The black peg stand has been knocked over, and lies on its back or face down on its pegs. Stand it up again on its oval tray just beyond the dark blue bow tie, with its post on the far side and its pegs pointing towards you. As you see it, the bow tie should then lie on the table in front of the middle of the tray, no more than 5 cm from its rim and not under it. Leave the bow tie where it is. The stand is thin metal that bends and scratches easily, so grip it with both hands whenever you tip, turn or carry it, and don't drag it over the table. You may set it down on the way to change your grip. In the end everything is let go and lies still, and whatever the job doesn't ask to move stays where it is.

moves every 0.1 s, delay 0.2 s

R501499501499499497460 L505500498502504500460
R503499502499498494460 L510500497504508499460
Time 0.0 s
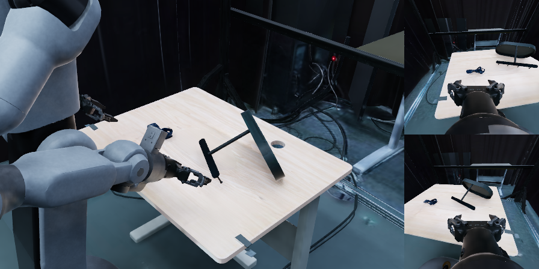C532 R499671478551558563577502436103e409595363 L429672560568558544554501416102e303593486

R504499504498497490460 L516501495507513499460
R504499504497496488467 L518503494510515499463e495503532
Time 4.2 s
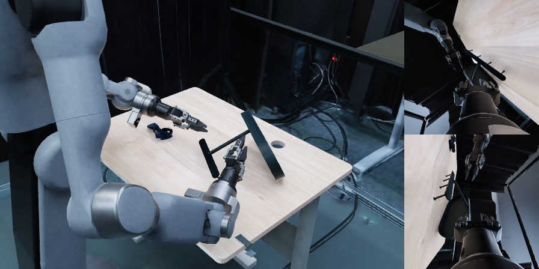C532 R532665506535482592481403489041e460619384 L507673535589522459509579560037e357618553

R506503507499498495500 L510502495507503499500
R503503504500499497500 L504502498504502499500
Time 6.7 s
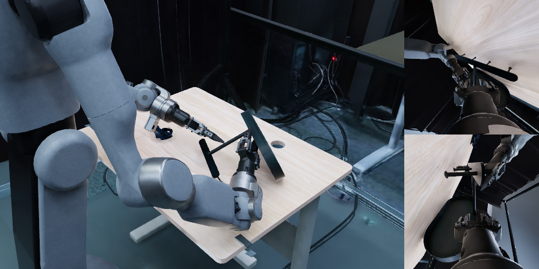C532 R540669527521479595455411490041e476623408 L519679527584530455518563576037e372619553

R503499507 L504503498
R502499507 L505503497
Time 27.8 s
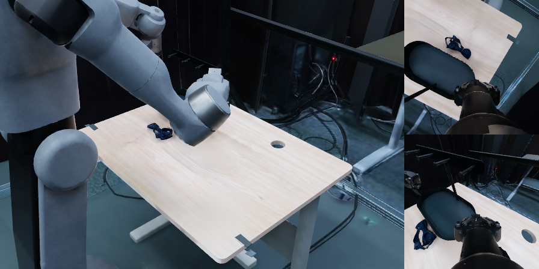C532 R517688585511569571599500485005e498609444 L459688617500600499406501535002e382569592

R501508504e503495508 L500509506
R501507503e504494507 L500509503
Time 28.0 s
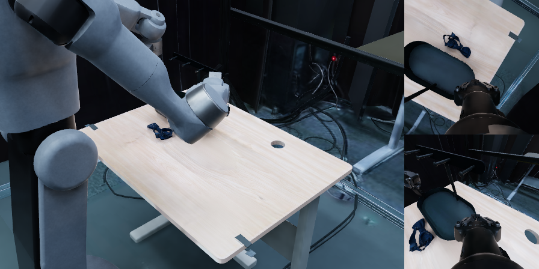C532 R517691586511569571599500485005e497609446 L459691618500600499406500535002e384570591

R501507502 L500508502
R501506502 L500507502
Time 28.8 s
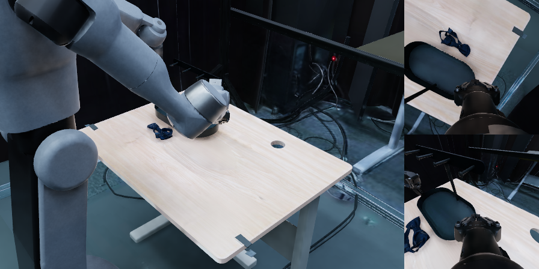C532 R517697586511569571599500485005e497609450 L459697619500600500407501536002e387572590

R500498502 L500500502
R500498502 L500500502
R500498502 L500500502
R500499501
hold
R499502500 L499502501
R499504499 L498505500
R497507498 L497507498500499501499
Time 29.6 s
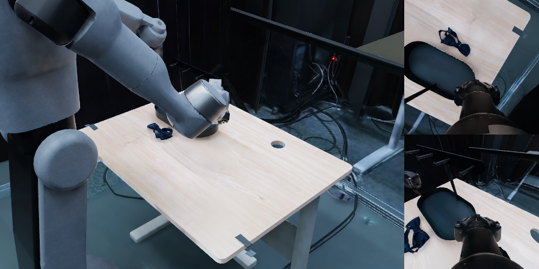C532 R517697586511569571599500485005e496609450 L459697619500600500407500536002e388572590

R497508498 L496507498
R497508498500501501495 L496507498
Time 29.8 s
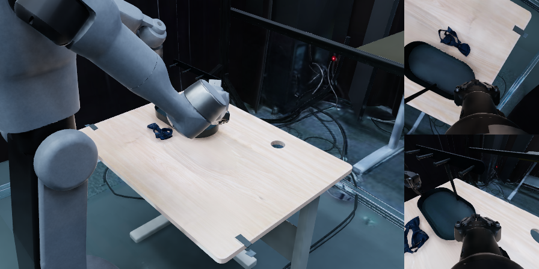C532 R517698586511569571599499485005e496609450 L459698619501600500407500536002e388572590

R497507498 L497506498
R499504498 L498504498
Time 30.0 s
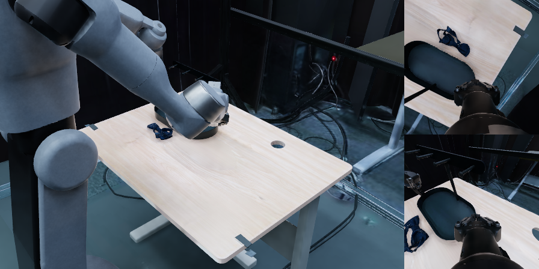C532 R516699586511569571599500485005e496609450 L458700619500600500406500535002e388573590

R499504498 L499502499e504497500
R499504497 L499502499e504497500
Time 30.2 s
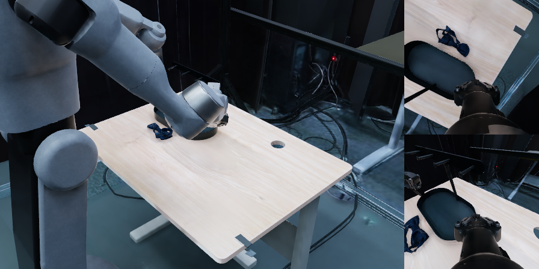C532 R516699586511569572599500484005e495610451 L458700619500600500406500535002e388573590

R499503497 L499502499
R499503498e503498500 L499501498
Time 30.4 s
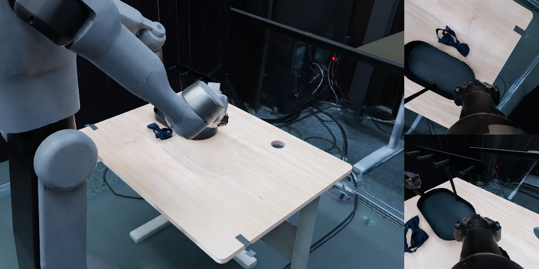C532 R516700586511569572599500484005e495610451 L458700619500600500406500535002e388573590

R499503498 L499501498
R499503498 L499501498
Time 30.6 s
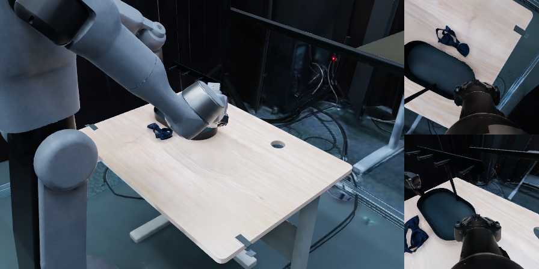C532 R516700586512569572599500484005e495610451 L458700619500600500406500535002e389572590

R499503498 L499501498
R499502498 L499501498
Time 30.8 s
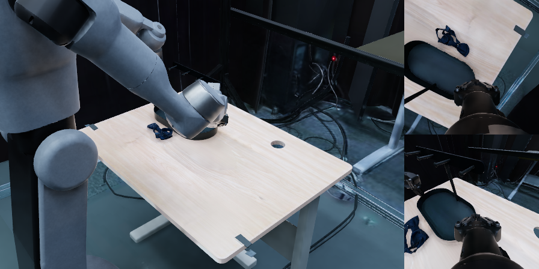C532 R516700586512569572599500484005e496609451 L458700619500600500406500535002e389572590

R499502498 L499501498
R499502498 L499501498
R499502498499500501532 L499501498499500500535
R500502498499500500532 L499501498499500500535
R501501500500500500525 L500501497499500500528
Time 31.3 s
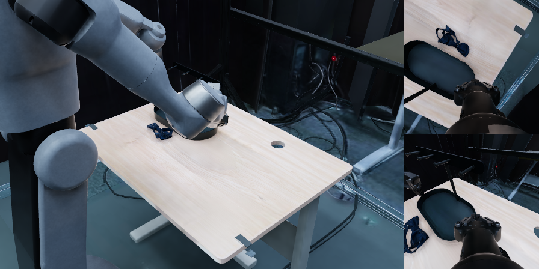C532 R516700586511569572599500484007e496609451 L458700619500600501406499535005e389572590

R502499501500500500508 L503500496499501500510
L503500496
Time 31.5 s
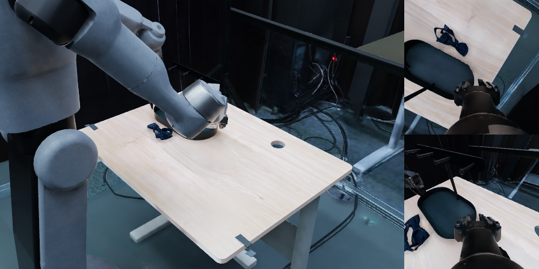C532 R516701586511569571599500484031e496609451 L457701620499600501406499535030e389572590

R500498501 L502500498
hold
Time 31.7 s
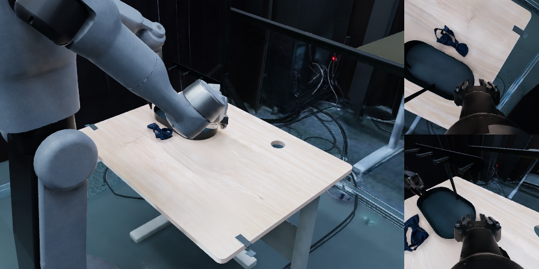C532 R516701585511569571599500484035e496609451 L457701619499600500406499535036e389572590

hold
R499489496 L501488499
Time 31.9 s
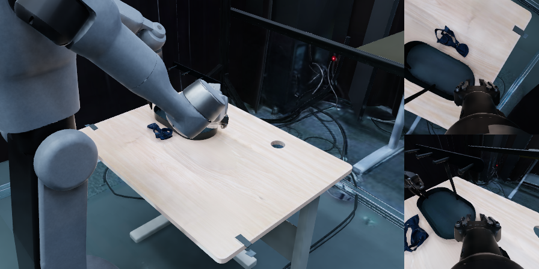C532 R516700586511569571599500484035e496609450 L457701619499600500407499535036e389572590

R499478491 L501476500
R496463486 L497463502
R491455482 L491457500
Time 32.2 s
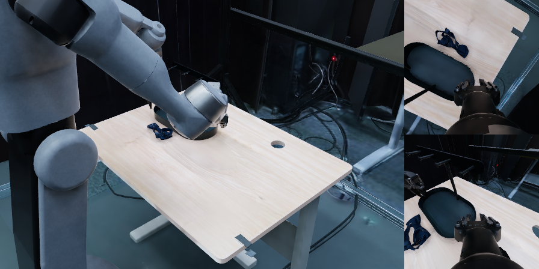C532 R516698584511570571599500484035e497609448 L457698618498600500406499535036e387571591

R484451482 L479460500
R481451483 L472465499
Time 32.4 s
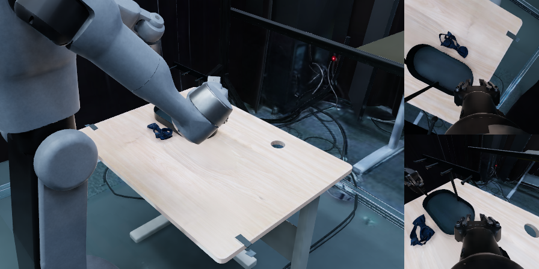C532 R516691580512570570599500484035e500608442 L455690619498600500406499535036e383567592

R486470491 L481481498
R494488499e506495494 L497493497
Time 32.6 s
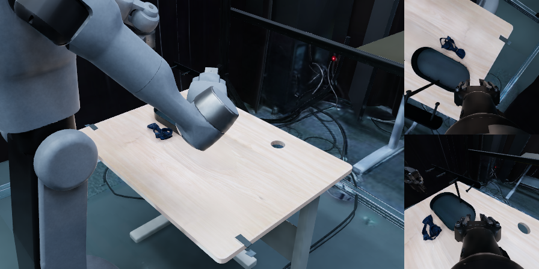C532 R513682576512570570599500484035e503607435 L450683620499600500406499535036e376562594

Re504496499 L504499495
hold
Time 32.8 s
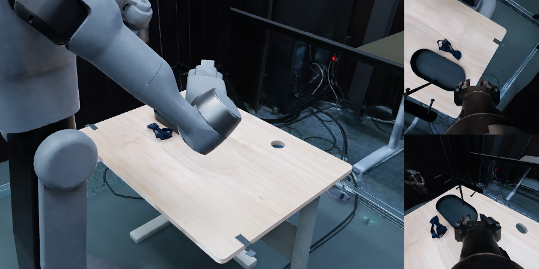C532 R510676575511570571599501484035e504607432 L446679620499600500406499535036e371560595

hold
hold
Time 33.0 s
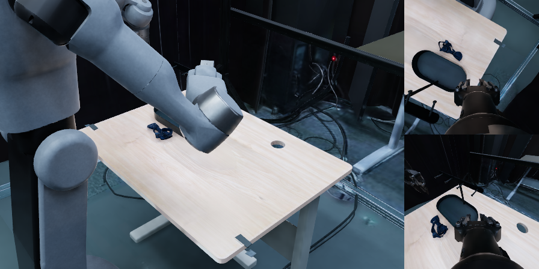C532 R510677575511570571599501484035e504606432 L447679619499600500407499536036e371560595

hold
hold
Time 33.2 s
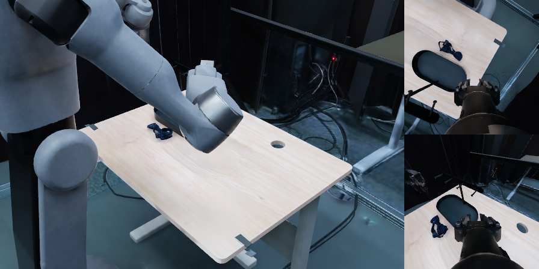C532 R510677575511570571599501484035e504606432 L447679619499600500407499536036e371560595

hold
hold
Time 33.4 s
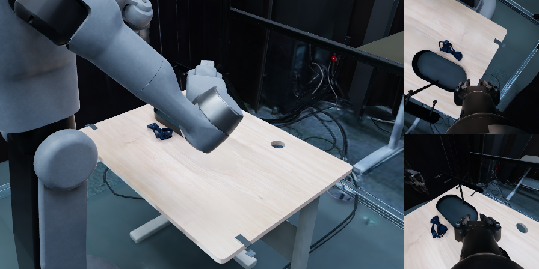C532 R510677575511570571599501484035e504606432 L447679619499600500407499536036e371560595

hold
hold
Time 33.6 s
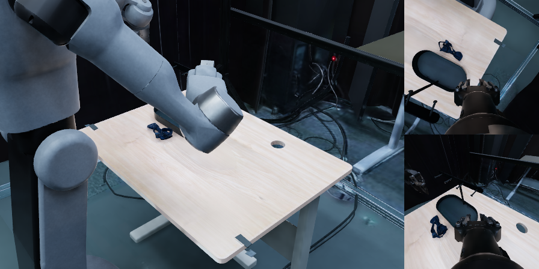C532 R510676575511570571599501484035e504606432 L447679619499600500407499536036e371560595

hold
hold
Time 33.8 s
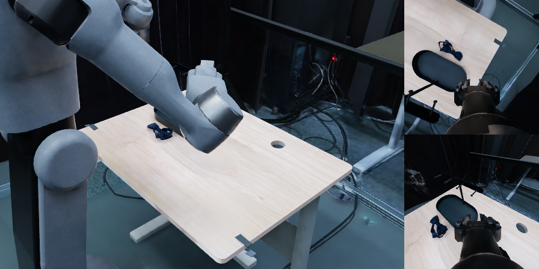C532 R510676575511570571599501484035e504606432 L447679619499600500407499536036e371560595

hold
hold
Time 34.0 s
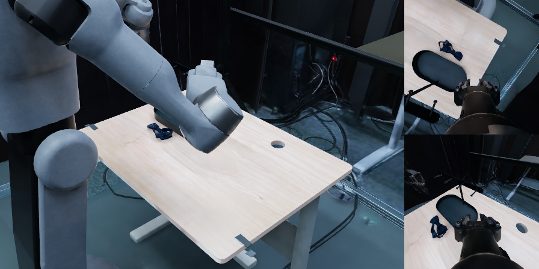C532 R510676575511570571599501484035e504606432 L447679619499600500407499536036e371560595

done
